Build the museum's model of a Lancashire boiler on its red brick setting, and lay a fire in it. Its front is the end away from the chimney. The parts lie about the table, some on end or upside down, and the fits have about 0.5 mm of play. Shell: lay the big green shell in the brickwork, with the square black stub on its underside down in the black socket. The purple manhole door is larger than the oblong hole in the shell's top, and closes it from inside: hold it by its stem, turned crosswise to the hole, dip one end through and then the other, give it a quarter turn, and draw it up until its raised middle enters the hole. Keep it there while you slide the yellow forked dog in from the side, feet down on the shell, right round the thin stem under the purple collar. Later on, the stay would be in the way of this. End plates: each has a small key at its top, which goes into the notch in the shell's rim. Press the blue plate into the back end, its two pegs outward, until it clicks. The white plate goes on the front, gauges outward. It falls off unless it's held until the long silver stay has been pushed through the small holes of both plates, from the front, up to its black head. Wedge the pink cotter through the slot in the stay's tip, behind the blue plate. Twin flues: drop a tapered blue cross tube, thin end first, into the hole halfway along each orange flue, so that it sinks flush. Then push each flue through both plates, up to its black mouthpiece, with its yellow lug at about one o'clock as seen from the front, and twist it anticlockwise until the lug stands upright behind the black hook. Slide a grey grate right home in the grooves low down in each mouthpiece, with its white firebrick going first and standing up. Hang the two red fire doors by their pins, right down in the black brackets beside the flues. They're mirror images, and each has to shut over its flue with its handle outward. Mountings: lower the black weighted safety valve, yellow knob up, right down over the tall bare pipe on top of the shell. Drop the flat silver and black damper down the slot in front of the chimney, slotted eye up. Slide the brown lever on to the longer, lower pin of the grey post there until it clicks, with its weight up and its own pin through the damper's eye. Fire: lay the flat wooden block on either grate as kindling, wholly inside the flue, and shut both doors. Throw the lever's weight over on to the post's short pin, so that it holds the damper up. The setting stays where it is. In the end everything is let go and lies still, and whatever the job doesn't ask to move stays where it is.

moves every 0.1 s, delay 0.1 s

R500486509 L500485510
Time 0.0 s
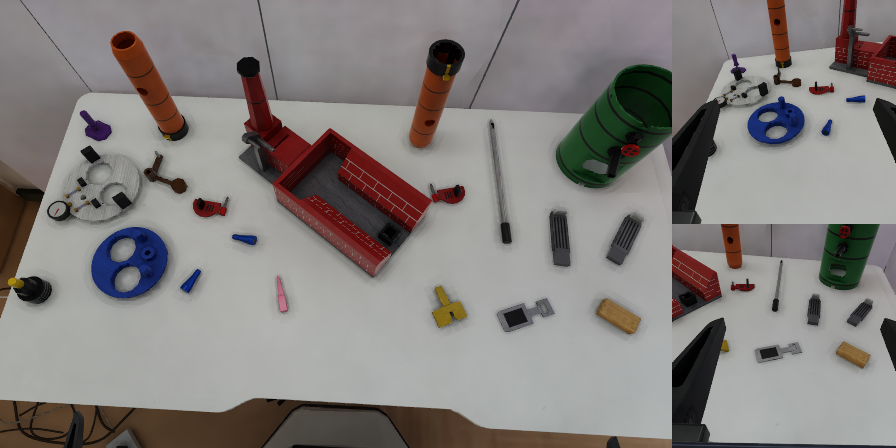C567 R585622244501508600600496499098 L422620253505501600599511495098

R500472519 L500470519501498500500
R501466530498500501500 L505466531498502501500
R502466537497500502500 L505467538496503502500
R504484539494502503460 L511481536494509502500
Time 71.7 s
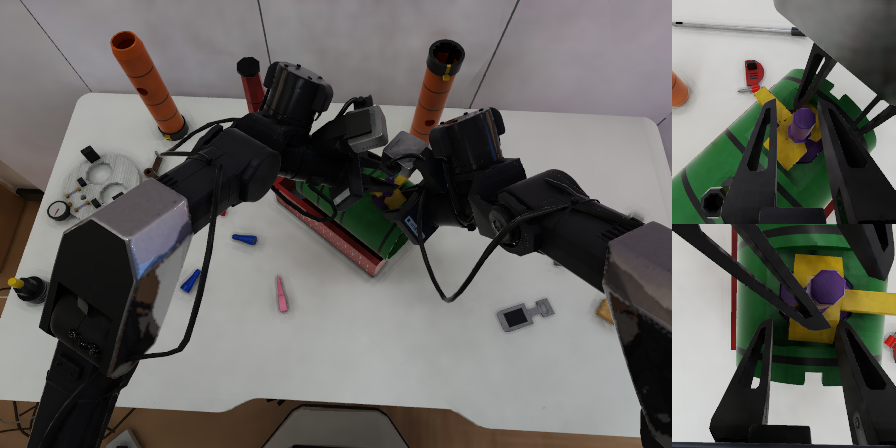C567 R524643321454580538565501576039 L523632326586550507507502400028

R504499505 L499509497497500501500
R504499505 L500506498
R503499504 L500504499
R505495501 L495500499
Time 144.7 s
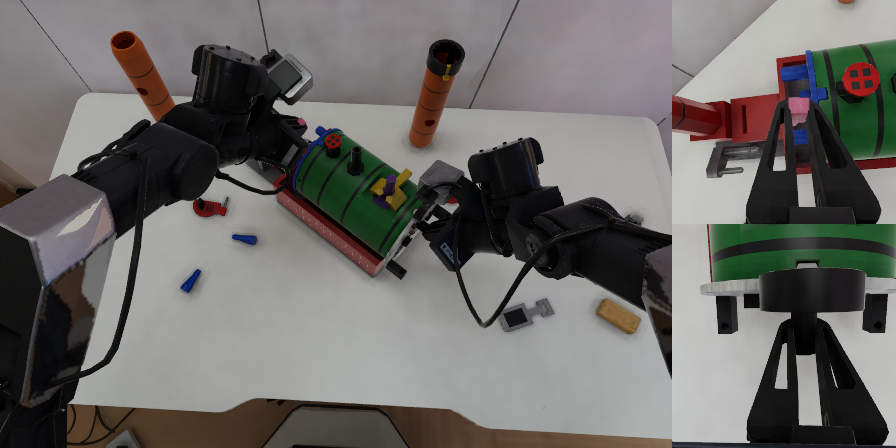C567 R537649313459585534567502574015 L491630348547565560571513430012

L505496511497495490490
L502498507498497495490
L501501504500499497490
L501505502
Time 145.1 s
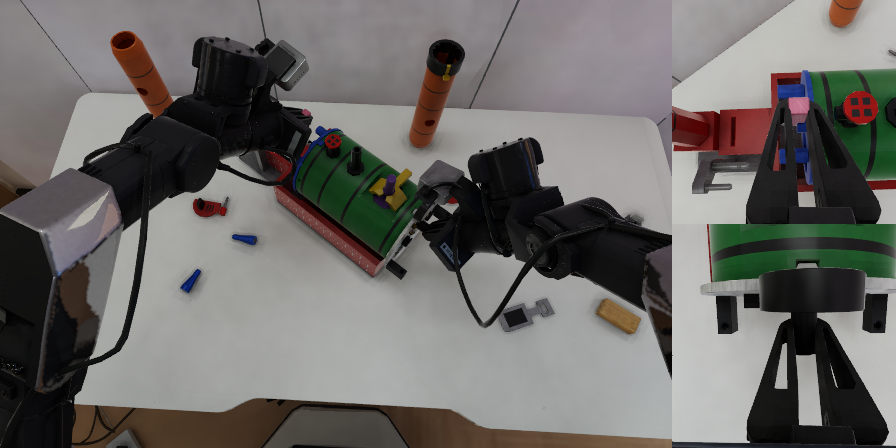C567 R537649313459585534567502574015 L493629351551561560575503434012

L500508502499499498490
L501508502498499498490
L500508502499499498490
L500504501
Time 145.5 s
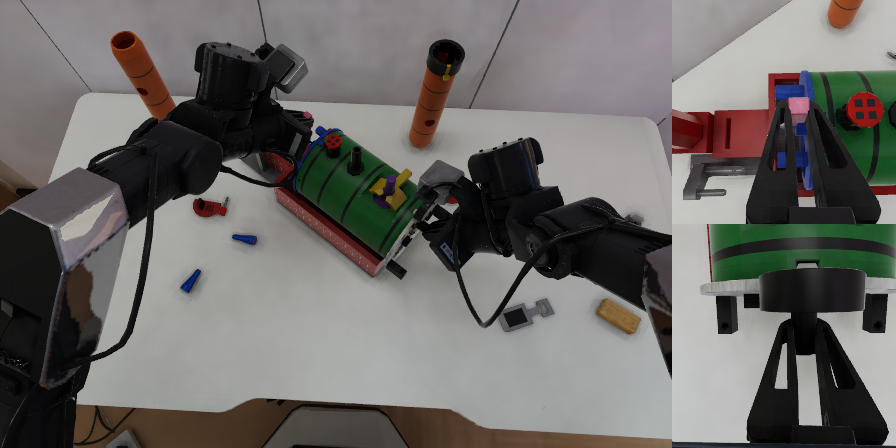C567 R537649313459585534567502574015 L493632352552561560575500434012

hold
hold
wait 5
L499502501500499500490
L499503501
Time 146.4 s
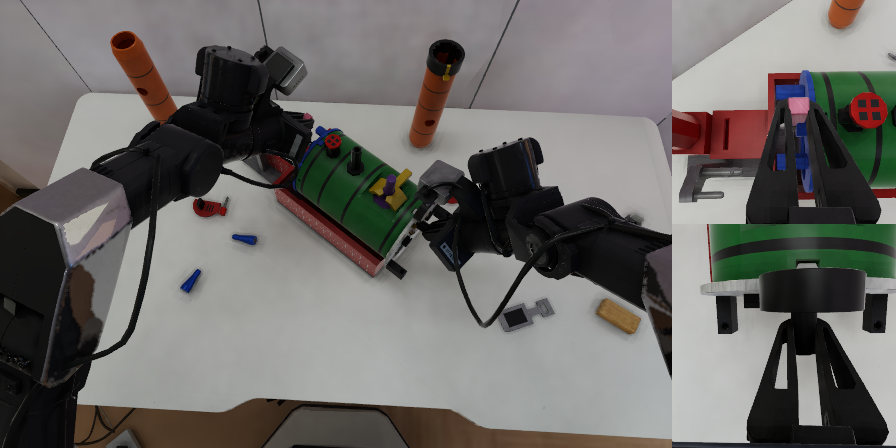C567 R537649313459585534567502574015 L493633352552560560576499435012

L499505500
L499506500
L499508500
L499509501
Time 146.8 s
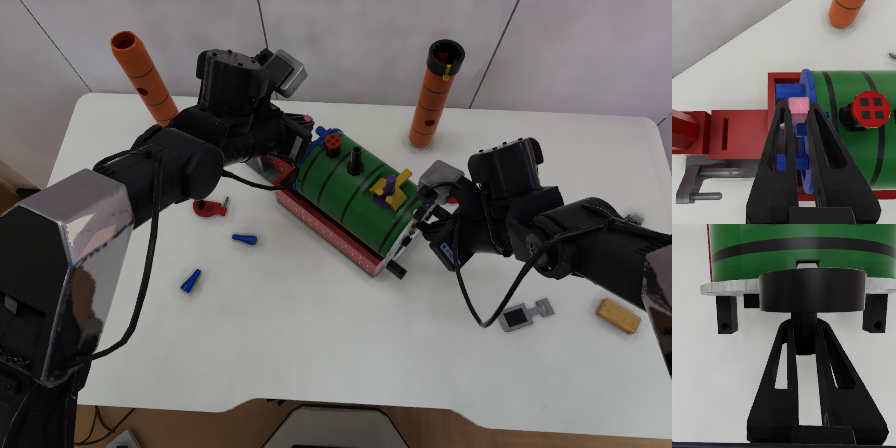C567 R537649313459585534567502574015 L493634352552560560576499435012

L499510501
L500510501
L499508500
L499509499
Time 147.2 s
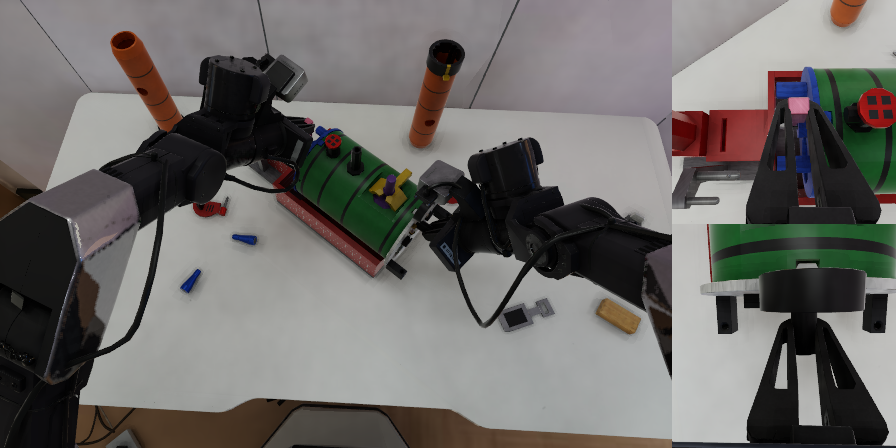C567 R537649313460585534567502574015 L493636352552560561576499435012

L500509499
L500508500
L500509499
L500510499
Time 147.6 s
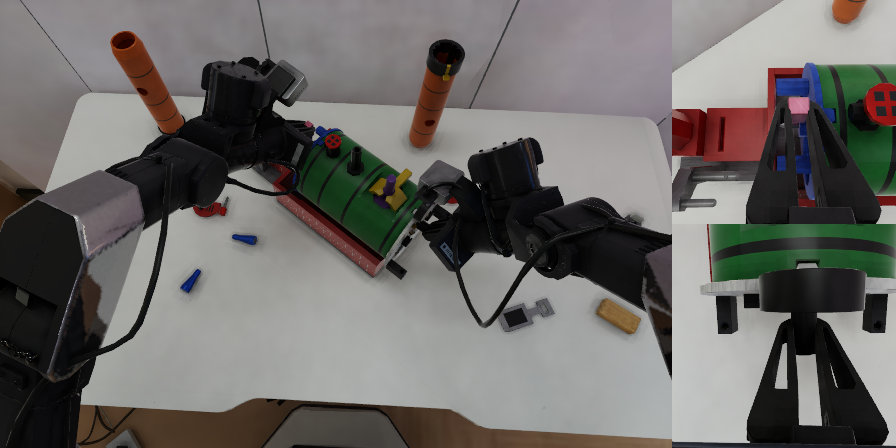C567 R537649313460585534567502574015 L493638352552560561576499435012

L500508499
L500509499
L501510499
L500509499
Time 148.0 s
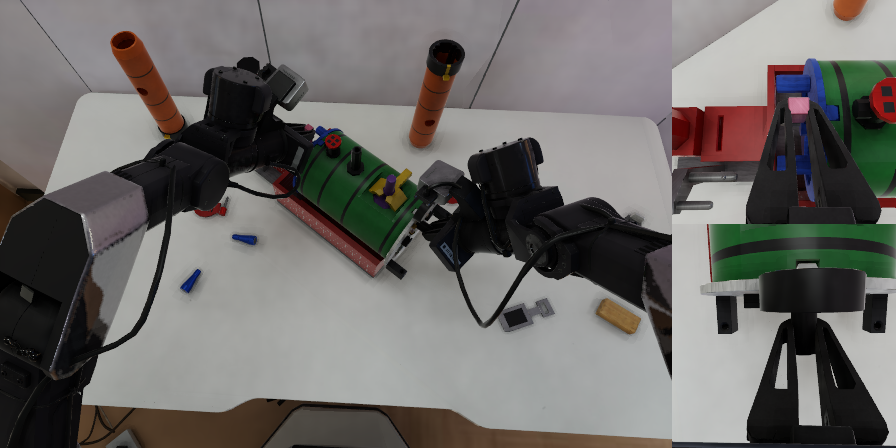C567 R537649313460585534567502574015 L493640352552560561576499435012

L500506499
L500504499
L500504499
L500504499
L500503500
L500503500
L500502500
L500502500
L500502500
hold
L500503500
L500504500
L500504500
L499506500
L499506500
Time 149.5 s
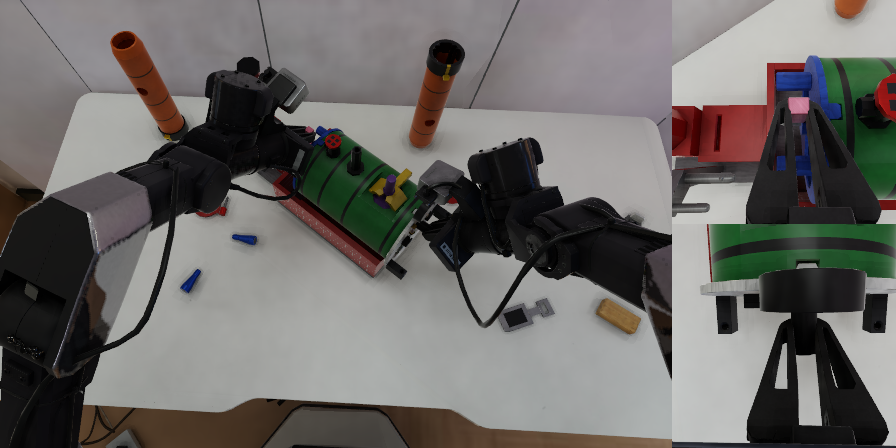C567 R537649313460585534567502574015 L493641352552560561576499435012

L499506499
L500506499
L500506499
L500506499
L500506500
L499506499
L499506500
R499500501 L500503500
R500500501 L500500500500500500490
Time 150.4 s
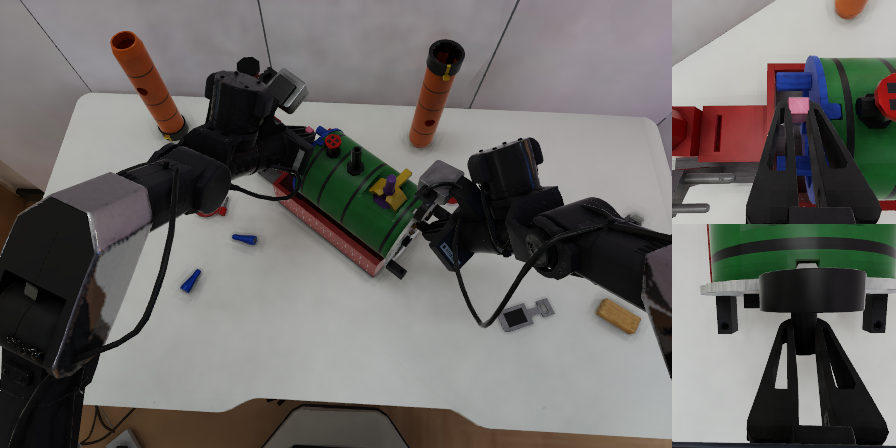C567 R537649313460585534567502574015 L493641352552559561576500435012

R500500501500500500518 L500500500500500500514
R499500501500500500518 L500501500500500500510
R500500500500500500514 L500500499500500500507
R502501496 L501498499
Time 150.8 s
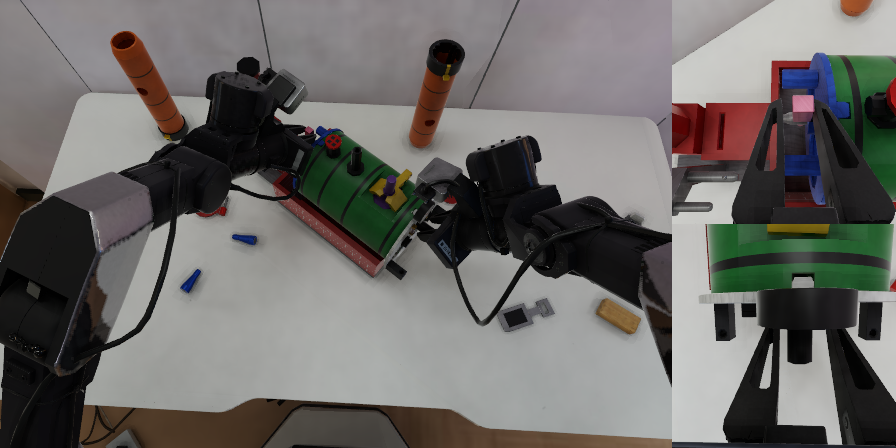C567 R537649314459584535567502574031 L492643353551560562577500436021

R502501497 L502496499
R502501497 L502496499
R502501498 L502496499
R504495497 L498492495
R507488496 L495489492
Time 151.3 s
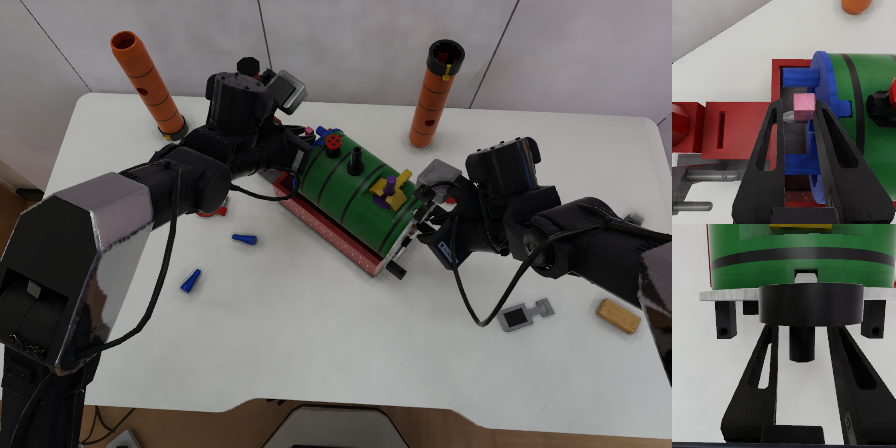C567 R537649314459585534567502574032 L492643353551560561577500436021

R509480494 L491483487501501499500
R512475494 L487480485
R516475494503503506540 L475481491502500498540
R518476495504507511540 L465484500503499497540
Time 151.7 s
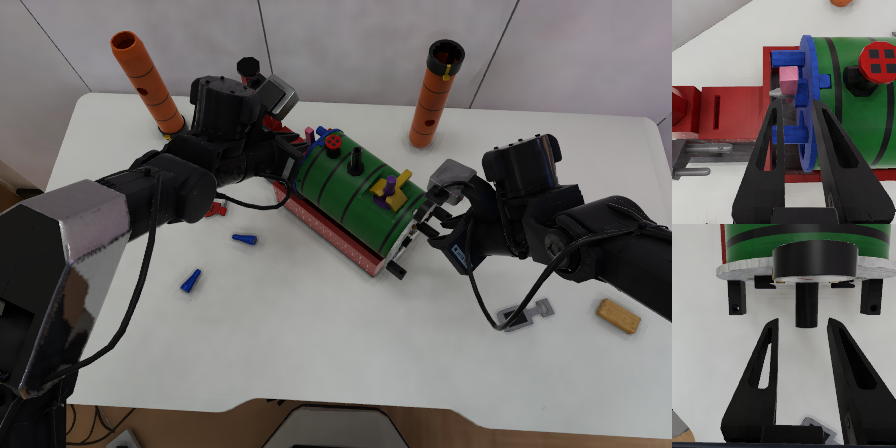C567 R540643310458584534567504574039 L489638347553560559575498434027

R517486495502506508540 L469491504502498498539
R514490496502505507532 L470496506501498498520
R513491496503506509520 L468497509501499496508
R516490495503507510507 L460498512502498496500
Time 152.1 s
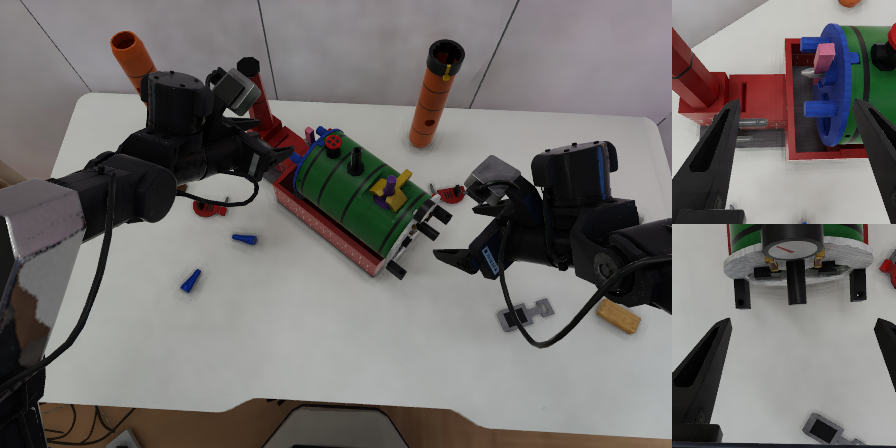C567 R545637308451577540571510569093 L478636348556557560575495434072

R516489495503507511500 L457499513503498497500
R517489496503507511500 L459500512502498496500
R517490495503507510500 L459500512502498496500
R517489495504507510500 L459502513503498497500
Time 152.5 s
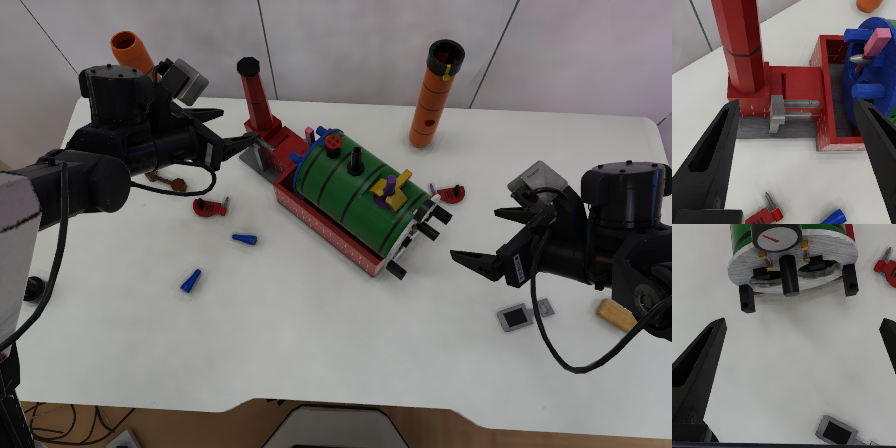C567 R550633306443567548575518563097 L464635352560552561575492434072

R517488494505506511500 L459502513503498497500
R518489494504506511500 L459501514504498496500
R519489494504506510500 L459499515505497497500
R519488495505506510500 L459499516506497498500
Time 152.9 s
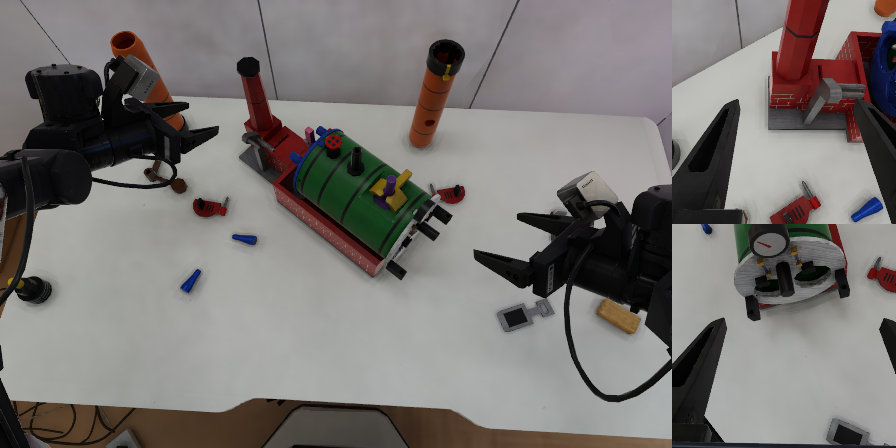C567 R555629304438557555576526559097 L452635356562547563574490434072

R519488495505506511500 L460499516506497497500
R520488494505506510500 L460499517506497498500
R521488493506505510500 L460500517507497499500
R521486493506505510500 L461498517508497499500
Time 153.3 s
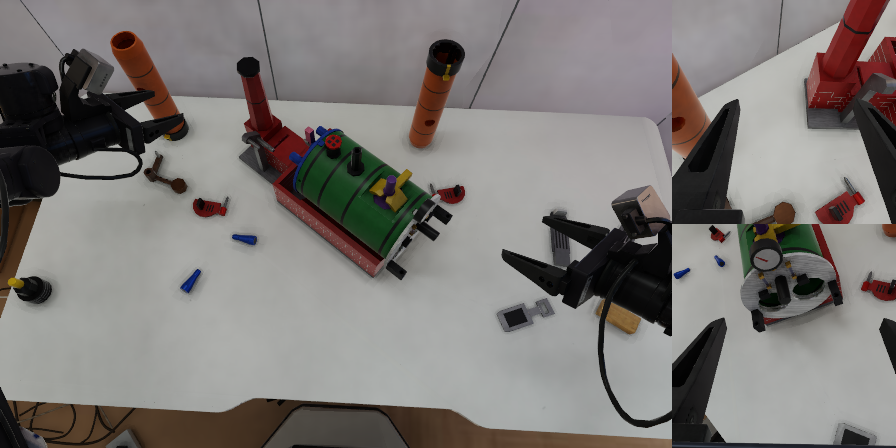C567 R562625301435543562576533556097 L438635362563540567575491435072

R524486492507505510500 L461499518508497499500
R523485492507505510500 L464499517507498499500
R522488493506505508500 L469499515506498500500
R515492495505503505500 L477499511505498500500
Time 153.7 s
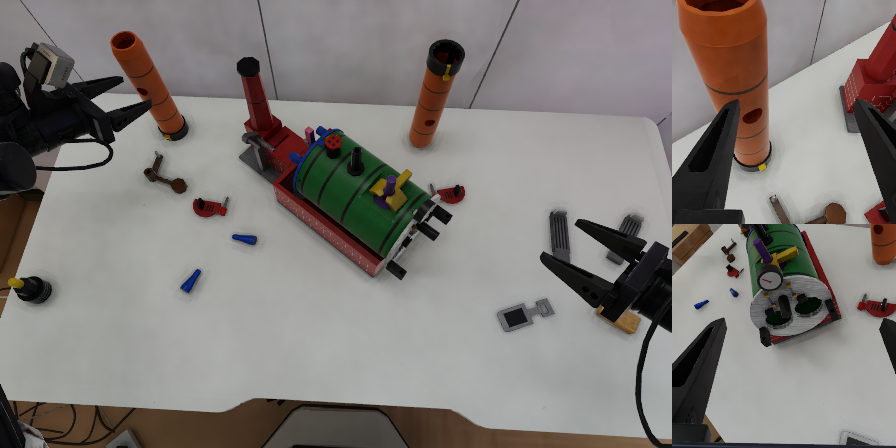C567 R570618297433525570573540556097 L423635369562531572577495436072

R514493496504502504500 L487500510503498500500
R513492496503502504500 L494501510502499501500
R513493497503502503500 L496501510
R510494497503501502500 L497501508502499500500
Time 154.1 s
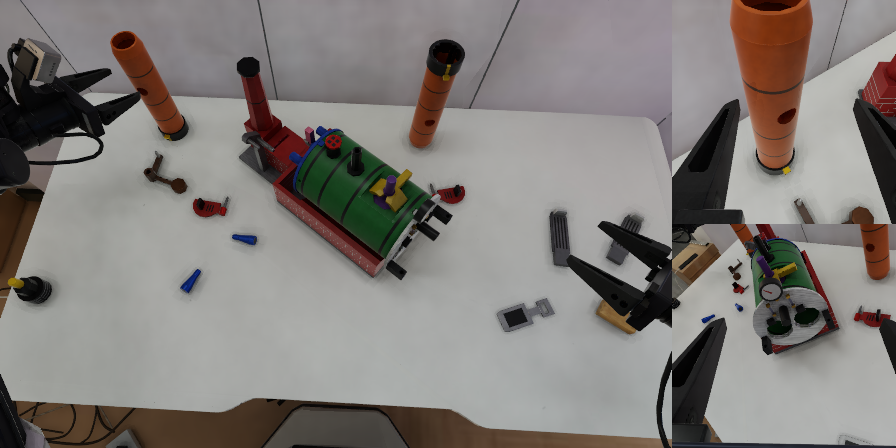C567 R575615295433518572572541556097 L419635373562528574577498436072

R509495498502501502500 L497501507
R508495498502501502500 L497501506
R508495498502501502500 L497500506
R508496498502501502500 L497499506
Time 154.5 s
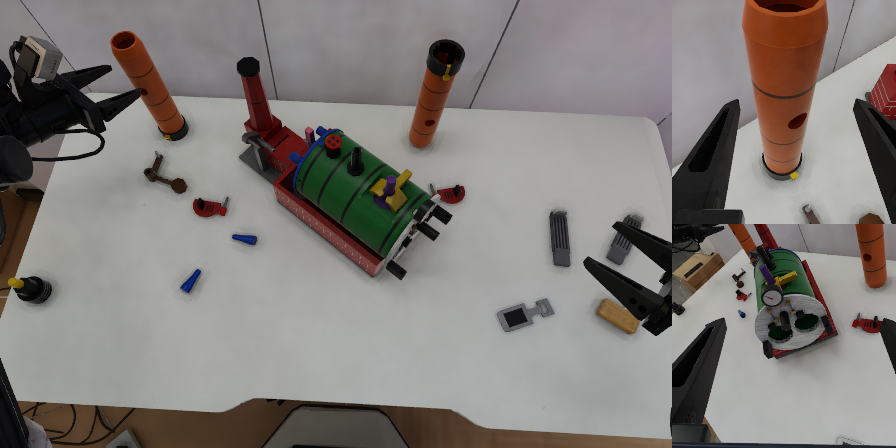C567 R578613294433513573571542557097 L419635375562527574577499436072

R507497498502502502500 L498500506
R505499499 L498500504
R502501499 L498500502
L498500501
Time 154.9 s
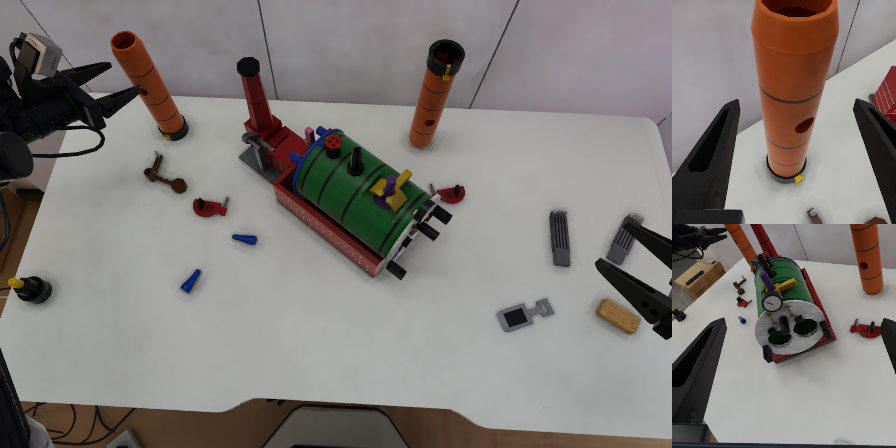C567 R580611294434510574571541557097 L418636376562526574577499436072

L498499501
hold
hold
hold
hold
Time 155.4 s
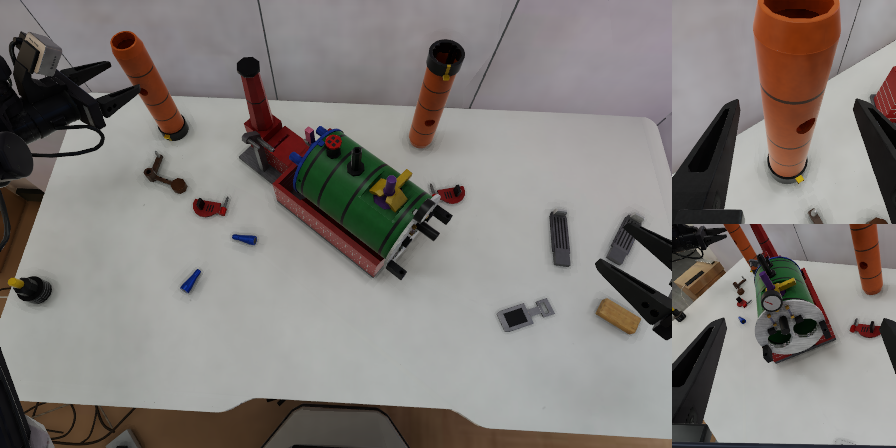C567 R580612293434510574571542557097 L418635376561526575577499437072

hold
L505502507501500500500
L509504513
L513507516
L515507515
L513505512
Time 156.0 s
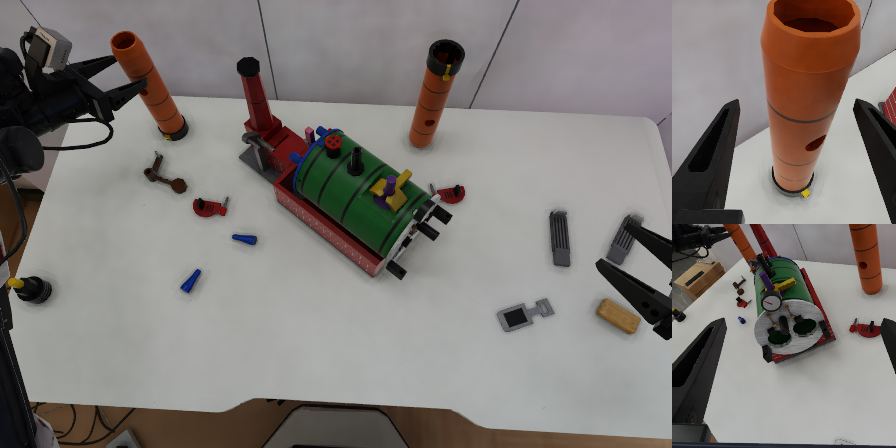C567 R580612293434510574571542557097 L420637381560526575578500438072

L510504510
L506501505
L503501502
L502500500500500500460
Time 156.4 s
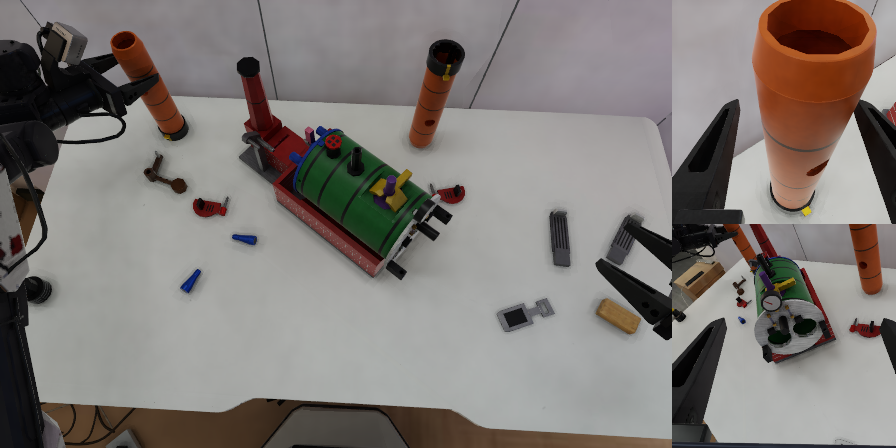C567 R580612293434510574571542557097 L423638384561526575578500437072

L502500500500500500460
L502500500500500500460
L502500500500500500460
L501499500500500500460
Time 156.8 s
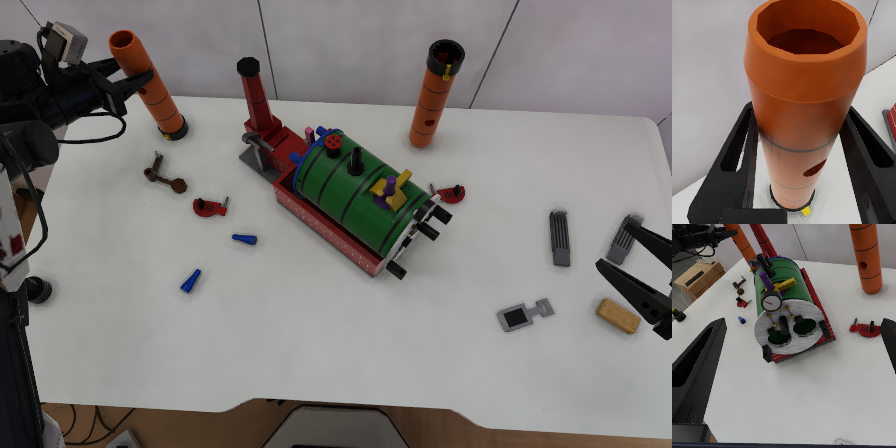C567 R580612293434510574571542557097 L423638384561526575578499437048

L501499499500500500460
R492500503502497497479 L503486498499500499490
R485500505504494494479 L506474497498499498490
R481499506504494494489 L512464493496497495490
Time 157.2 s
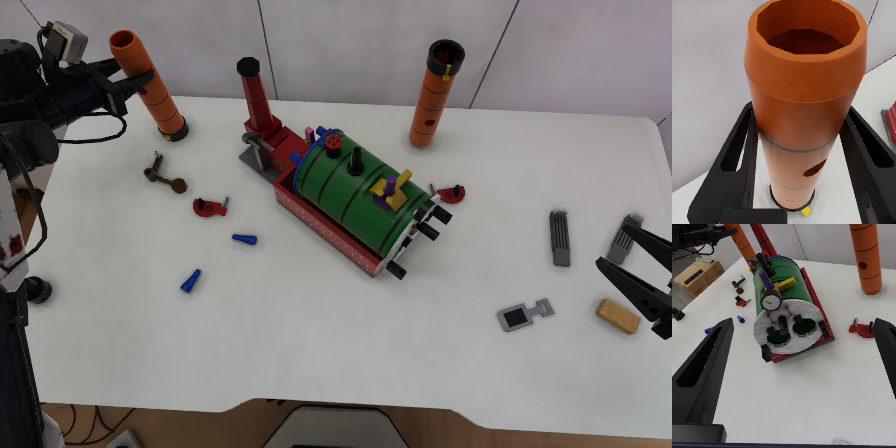C567 R579612294433511573571539559083 L424638384560527575579497438048

R483499506504495494500 L518456491496496494490
R486499504504495495500 L518460490497497494490
R486499504503495496500 L519463489496496493490
R485500505503495495500 L519466488493494492490
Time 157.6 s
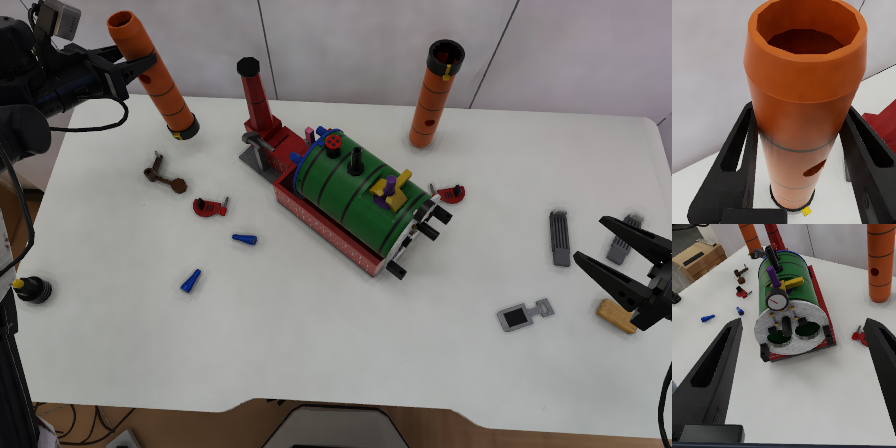C567 R573612296429512570569531565077 L430626380558529576581483444048

R486499504503495495500 L519467488494496493490
R486499504504495496500 L521463488496496493490
R485499505504495495500 L520463487495495492490
R485500504504496495500 L520466487495496493490
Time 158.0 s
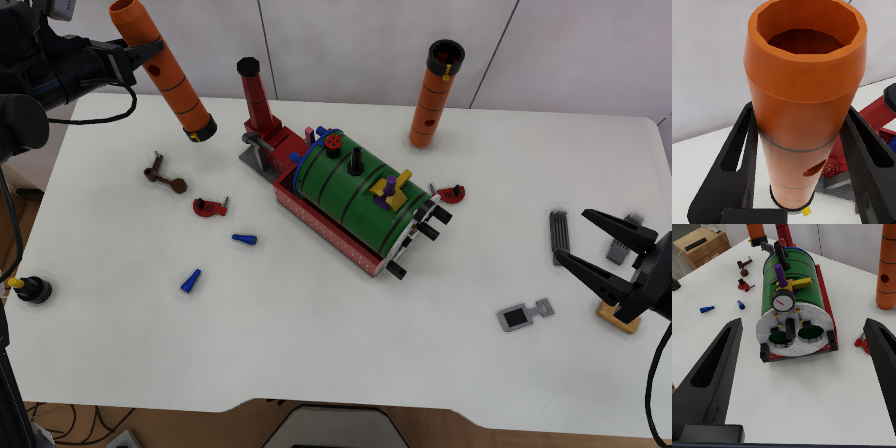C567 R568612297426514566567524570077 L437617376555533577583467454048

R485498504504496496500 L521466487495496493490
R485499504504495495500 L522466486494495492490
R486499504504495495500 L522467487496496492490
R486499504504496496500 L525468486496496492490
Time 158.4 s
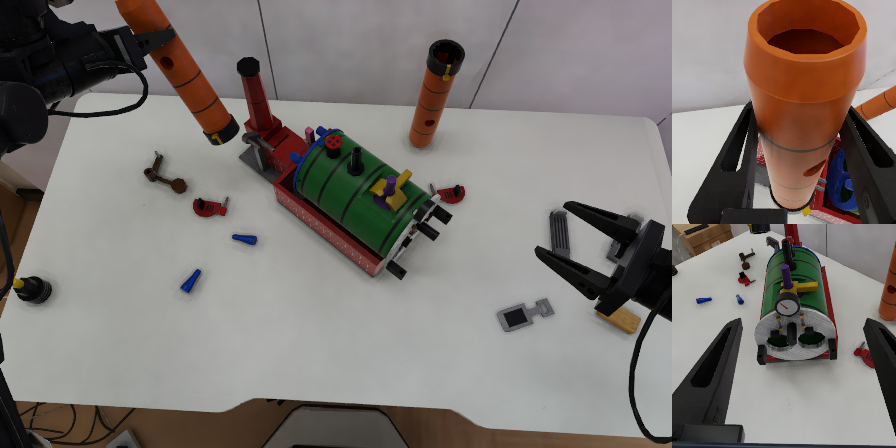C567 R563612299423516562564516575077 L445608371553536576581453466048

R485500505504496495500 L526472484494495492490
R485500504504495495500 L526475485495496493490
R485499504504495496500 L528476484496497492490
R485499504504496496500 L529479482495496491490
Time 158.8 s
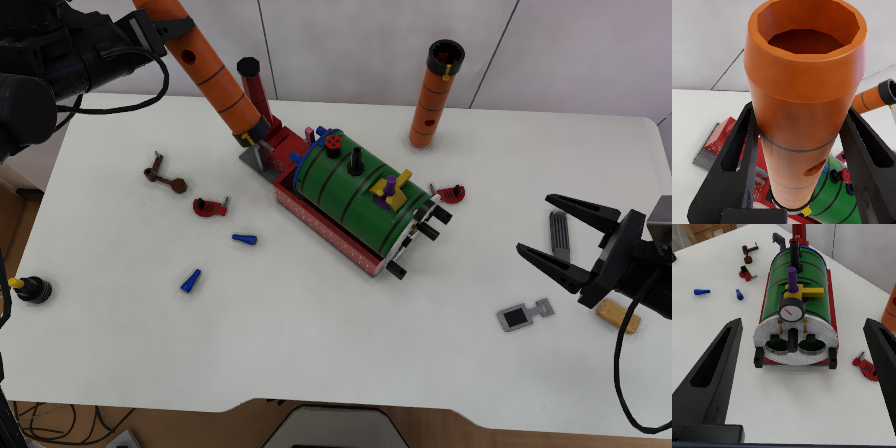C567 R558612301421518559561509579077 L455601365552539576578441478048

R486499504504496496500 L530482481494496492490
R486499504504496496500 L532485481494497493490
R486500504504496496500 L532486481495497492490
R485500503504495495500 L533487480495497492490
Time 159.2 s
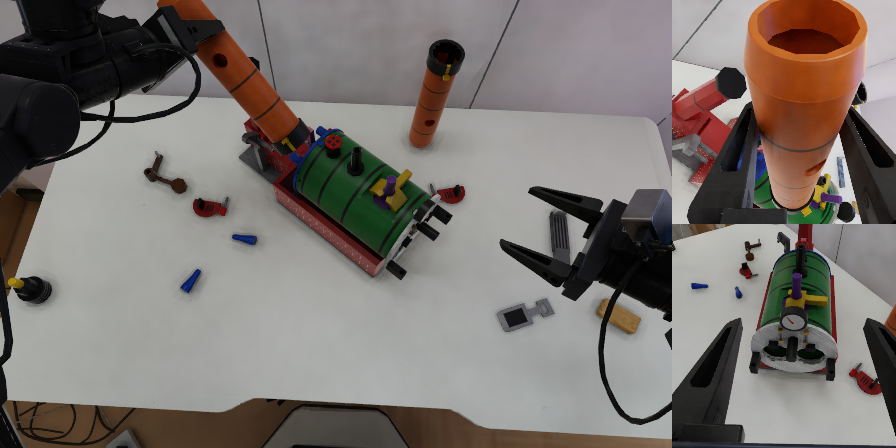C567 R554612303420519556558501582077 L466598358551543575572431491048

R490499502503497497500 L521489486497499495490
R495498501 L522491487497499495490
R498499501 L525493485496497494490
R498500500 L534493480495498493490
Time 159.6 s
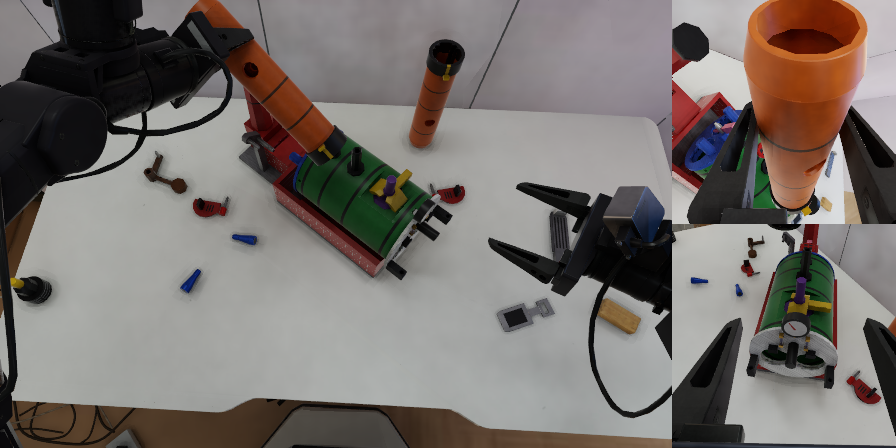C567 R551612303418520554555497584077 L475598352550546573566425501048

R498500500 L524492485497500495490
R498499500 L521494487498499496490
L524496486496497494490
L534496480495498493490
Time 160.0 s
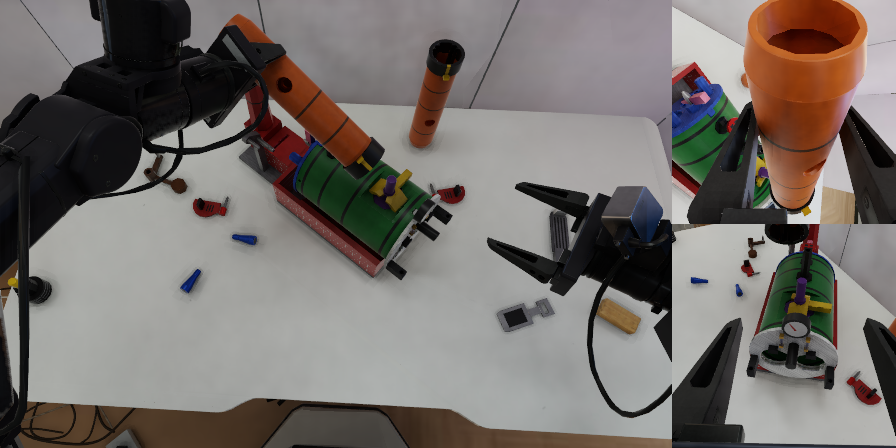C567 R551612303418520554555497584077 L484598347551548572562422508048

L524494486498500496490
L521496487498499497490
L522498487497497495490
L528499484497499495490
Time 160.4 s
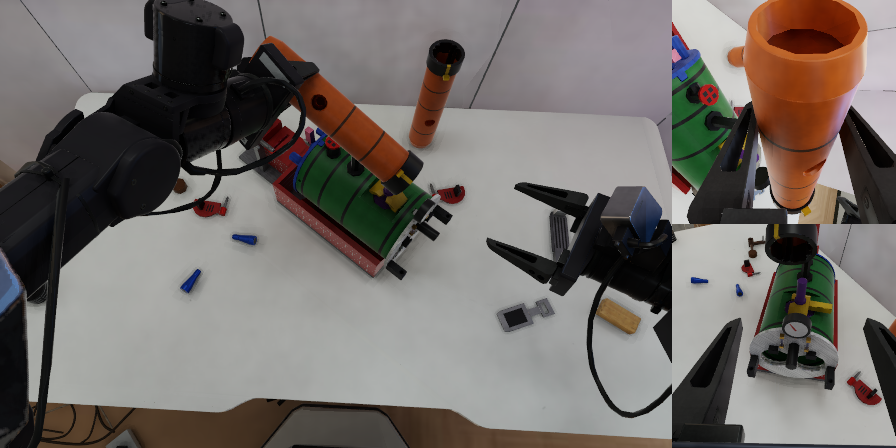C567 R551612303418520554555497584077 L493600341551551570557420517048

L524499487498500496490
L517499491498499496490
L514500493498499497490
L512499494
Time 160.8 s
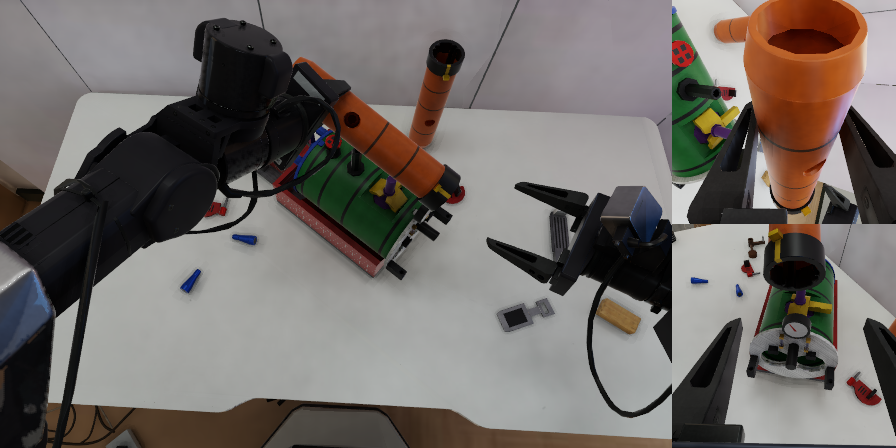C567 R551612303418520554555497584077 L503602335552552567552418523048

L510498496500500498490
L508496497500499497490
L507496498
L508496498500500498490
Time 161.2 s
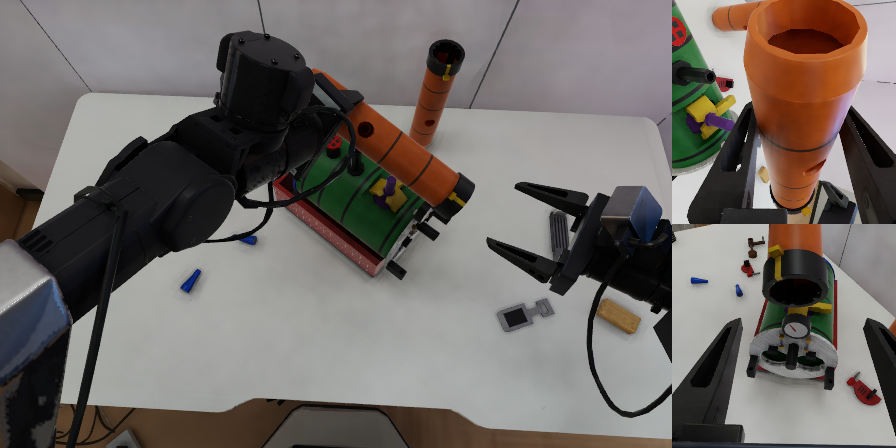C567 R551612303418520554555497584077 L507603333553553567551418525048

L507497497
L507496498500499498490
L504495499
L502494500
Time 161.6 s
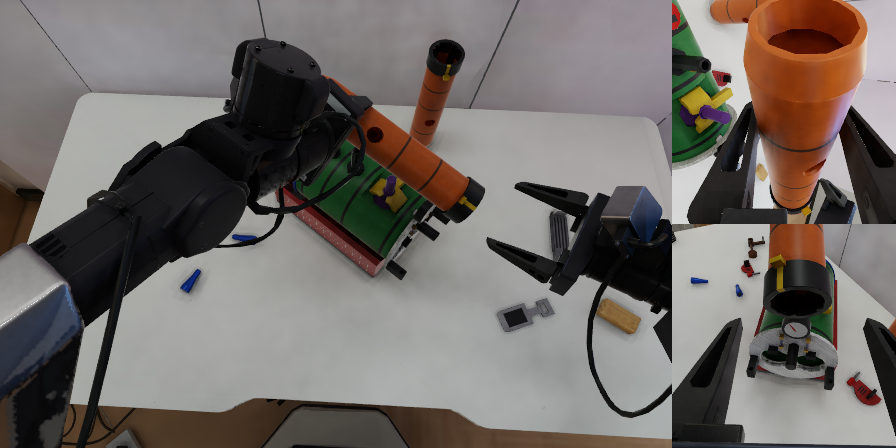C567 R551612303418520554555497584077 L509604332552554566550418527048

L500494501
L500494501
L500494501
L500494501
L500495501
L500496501
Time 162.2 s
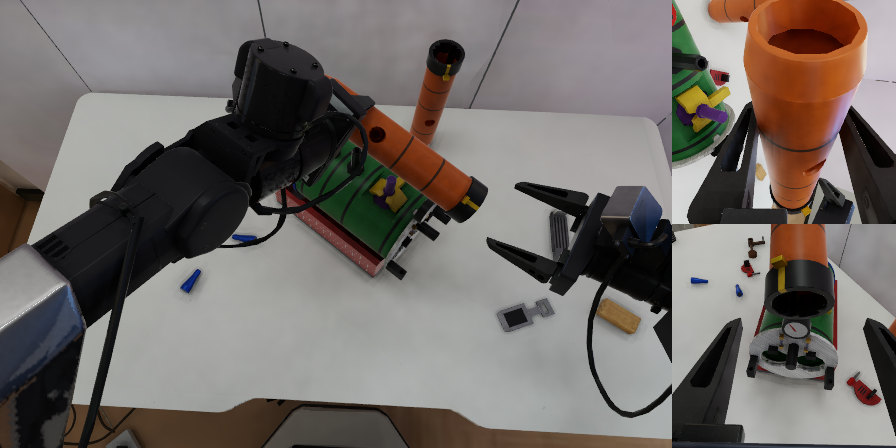C567 R551612303418520554555497584077 L509604332553553566549417527048

L499498500
L499498500
hold
hold
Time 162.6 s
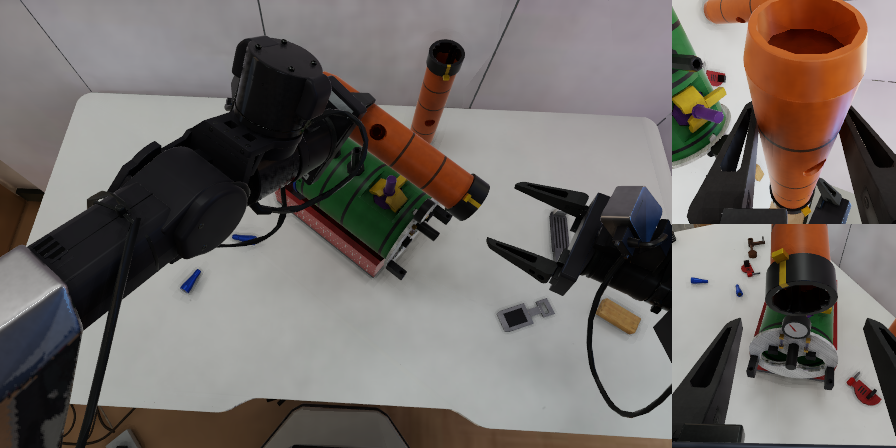C567 R551612303418520554555497584077 L509603332553552567549417526048

hold
R492502506500499499500
R485504510
R487505508
R489505506
